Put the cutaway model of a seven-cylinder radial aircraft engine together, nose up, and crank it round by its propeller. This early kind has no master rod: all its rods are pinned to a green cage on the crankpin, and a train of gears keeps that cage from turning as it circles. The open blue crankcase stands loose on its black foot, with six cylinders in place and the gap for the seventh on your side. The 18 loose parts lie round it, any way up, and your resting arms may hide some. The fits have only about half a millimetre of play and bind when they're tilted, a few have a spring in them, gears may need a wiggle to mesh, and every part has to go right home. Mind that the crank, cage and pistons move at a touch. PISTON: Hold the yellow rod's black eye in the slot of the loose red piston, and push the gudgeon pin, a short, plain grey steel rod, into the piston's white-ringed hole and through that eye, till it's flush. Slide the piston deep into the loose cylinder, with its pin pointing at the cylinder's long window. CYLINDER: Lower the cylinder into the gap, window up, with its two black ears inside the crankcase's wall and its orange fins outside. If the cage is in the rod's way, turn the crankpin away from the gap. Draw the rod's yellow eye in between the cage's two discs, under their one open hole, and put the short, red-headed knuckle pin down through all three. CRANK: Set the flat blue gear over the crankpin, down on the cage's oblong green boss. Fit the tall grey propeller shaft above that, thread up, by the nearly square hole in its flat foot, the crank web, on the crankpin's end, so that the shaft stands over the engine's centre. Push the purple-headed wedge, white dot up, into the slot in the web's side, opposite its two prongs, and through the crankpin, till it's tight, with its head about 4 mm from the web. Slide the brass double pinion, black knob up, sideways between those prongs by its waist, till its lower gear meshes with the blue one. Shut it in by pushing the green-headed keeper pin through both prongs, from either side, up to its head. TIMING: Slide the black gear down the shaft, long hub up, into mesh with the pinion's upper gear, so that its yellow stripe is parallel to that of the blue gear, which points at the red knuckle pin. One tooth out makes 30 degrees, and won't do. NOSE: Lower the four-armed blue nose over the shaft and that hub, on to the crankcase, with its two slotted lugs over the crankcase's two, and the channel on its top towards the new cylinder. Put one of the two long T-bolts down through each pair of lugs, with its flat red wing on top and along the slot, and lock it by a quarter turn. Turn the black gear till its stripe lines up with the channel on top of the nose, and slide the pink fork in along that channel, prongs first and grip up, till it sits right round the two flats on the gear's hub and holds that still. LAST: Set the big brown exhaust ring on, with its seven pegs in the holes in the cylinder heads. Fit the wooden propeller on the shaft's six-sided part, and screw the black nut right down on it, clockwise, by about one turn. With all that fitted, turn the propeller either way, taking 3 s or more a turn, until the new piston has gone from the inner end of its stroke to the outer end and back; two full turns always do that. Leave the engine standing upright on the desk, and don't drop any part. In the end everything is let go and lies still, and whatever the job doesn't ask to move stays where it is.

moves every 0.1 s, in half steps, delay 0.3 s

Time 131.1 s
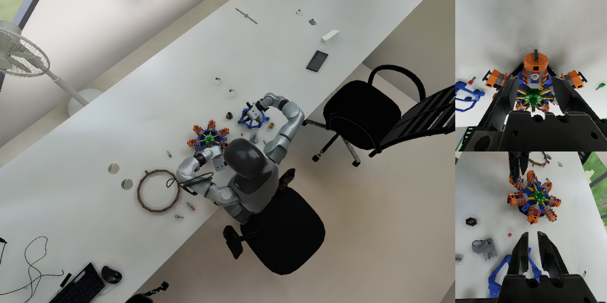C572 R517772380429563468436462567013e572723362 L481791340492597522406500467053e457723301

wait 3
L495498514490500499500
L491494527480498498500
L487494534473498496500
L488494533473496494500
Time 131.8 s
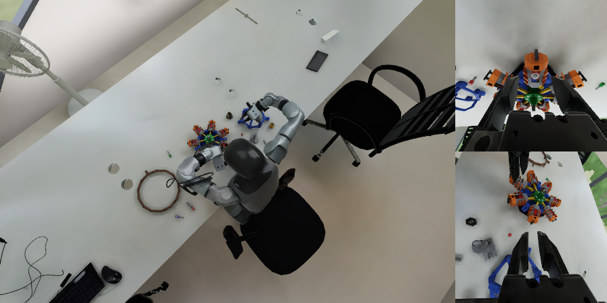C572 R517772380429563468436462567013e572723362 L482790340492597521405499468053e458722302

L488494530476498493500
L487494529477496495500
L486494523483496498492
L488496516487496499492
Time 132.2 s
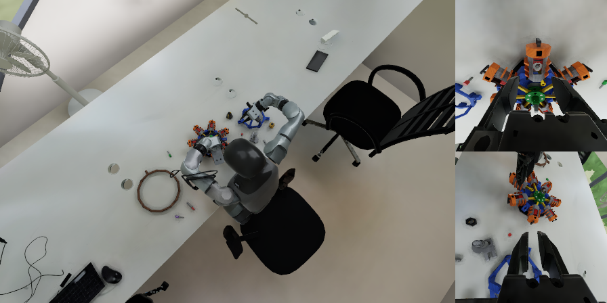C572 R517772380429563468436462567013e572723362 L481790346494600506405496468053e463722309

L487500507490498499479
L492502503493498499483
L492502506492498500475
L490500510489498500483
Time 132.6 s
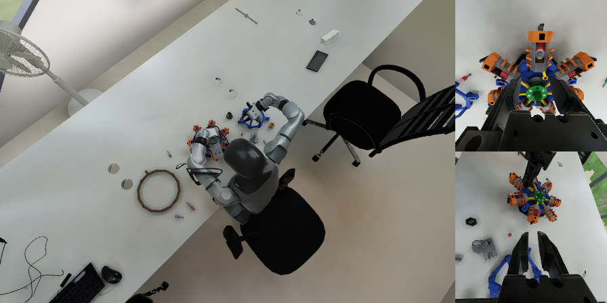C572 R517772380429563468436462567013e572723362 L480789350496600498405495468039e469724314

L492500509492498500491
L486498503
L489500497
L491502497
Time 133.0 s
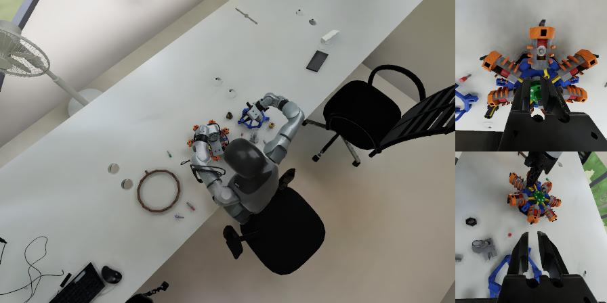C572 R517772380429563468436462567013e572723362 L480789351497600493405495469014e472727317

L491502497
L493502499
L494502497
L496502499
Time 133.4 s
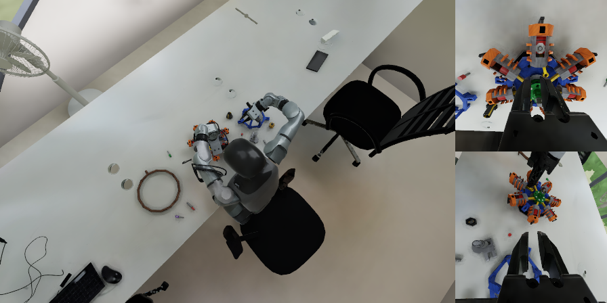C572 R517772380429563468436462567013e572723362 L479788351497600493405495468014e473727317

hold
hold
hold
L497504500499500499507
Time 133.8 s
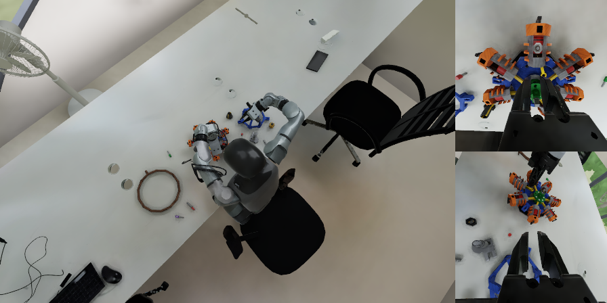C572 R517772380429563468436462567013e572723362 L478789351496600493406494467014e474728317

L493506502499500499507
L487506502
L484504502
L482506502
L483506500
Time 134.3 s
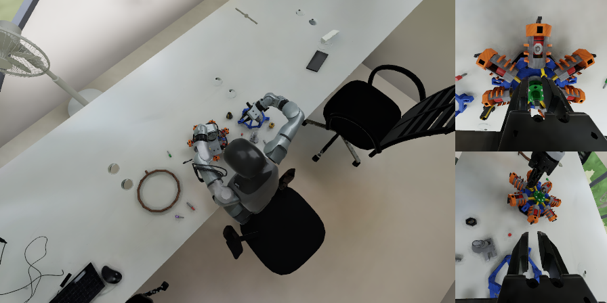C572 R517772380429563468436462567013e572723362 L478789351498600492406495467020e475729318

L483506500
L483506500
L486508500
L483510498
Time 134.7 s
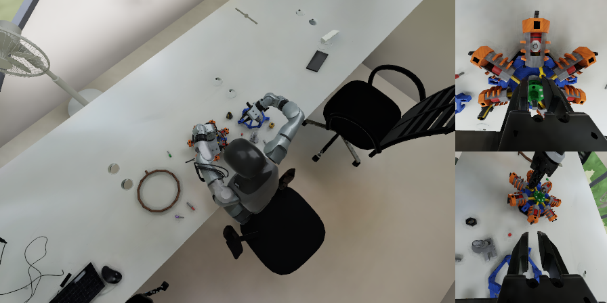C572 R517772380429563468436462567013e572723362 L476790351498600492406496467020e477731319

L483510498
L487512499
L490512499
L491512497
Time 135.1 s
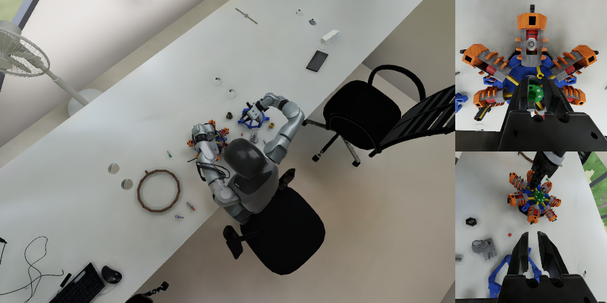C572 R517772380429563468436462567013e572723362 L475792351498600493406496467020e478733319

L491512497
L493514499
L493514499
L496510502
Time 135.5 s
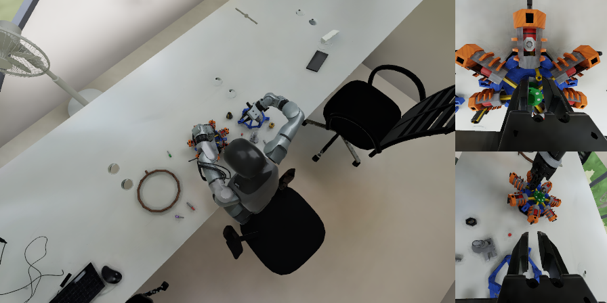C572 R517772380429563468436462567013e572723362 L475794351498600493406496467020e479734320

L500508503
L502506504
L504504504
L506502506
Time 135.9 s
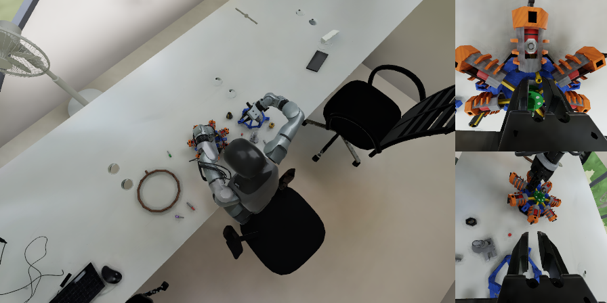C572 R517772380429563468436462567013e572723362 L475796351498600493406496467020e480735320

L507500507
L510500507
L513500507
L511500505
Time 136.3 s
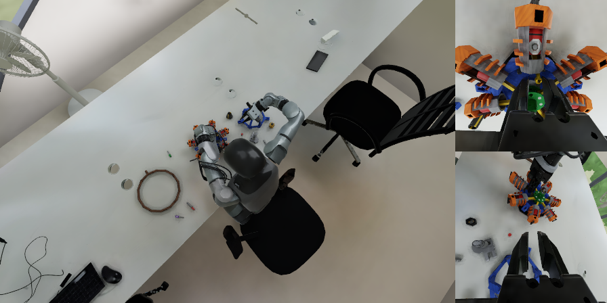C572 R517772380429563468436462567013e572723362 L476796351496600492406494467020e481736320

L508500500497500500493
L503500494497500500493
L501500490497500500495
L500500492
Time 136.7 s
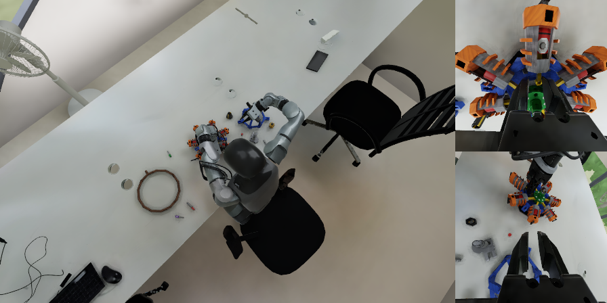C572 R517772380429563468436462567013e572723362 L478796352496600492406494467018e481736320

L498500496e489488497
Le489486497
hold
Le506498503
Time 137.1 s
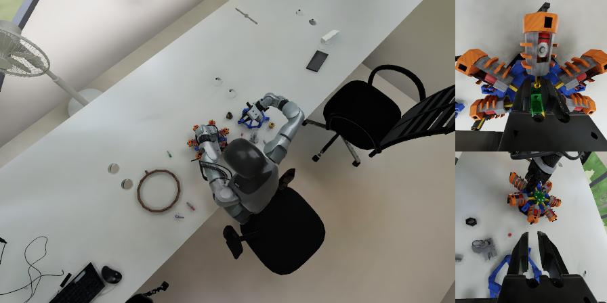C572 R517772380429563468436462567013e572723362 L478796351497599491406494467013e481735320

Le513506504
Le514508505
Le514508505
Le514508505
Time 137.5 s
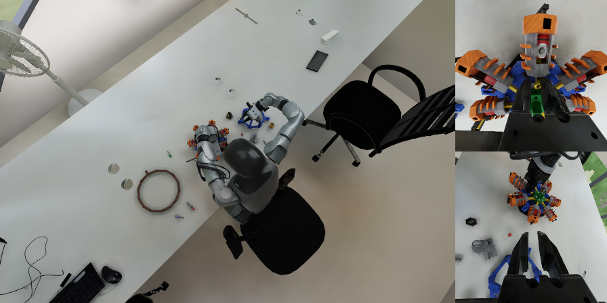C572 R517772380429563468436462567013e572723362 L478797351496600491406494467013e478733319

Le514510505
Le516512504
L500500500501500499494
L500498500501500499494
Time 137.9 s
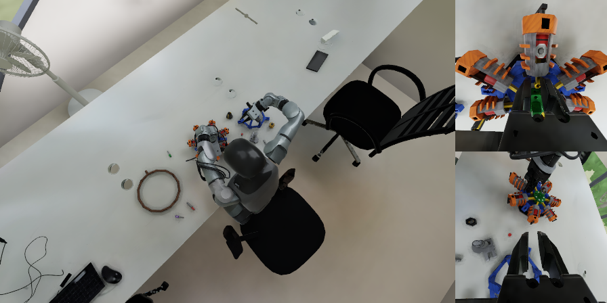C572 R517772380429563468436462567013e572723362 L478796351496600491406493468013e478733319

hold
hold
hold
hold
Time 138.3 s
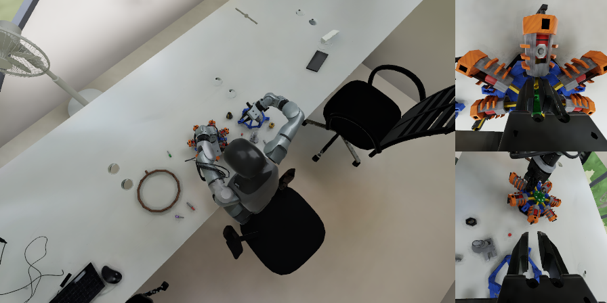C572 R517772380429563468436462567013e572723362 L478796351497600491406494467007e477732319

L500500500500500500493
L500500500500500500493
L500500500500500500494
L500500500500500500495
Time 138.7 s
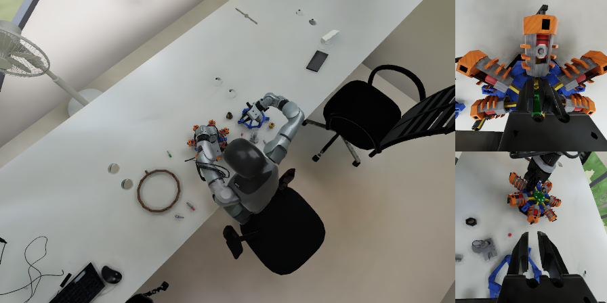C572 R517772380429563468436462567013e572723362 L478796351497600491406494467006e477732319

L500500500500500500495
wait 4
L500498500504500498494
L500498500507498498494
L501498499510498498494
L504500498510500496494
L504500504508502497494
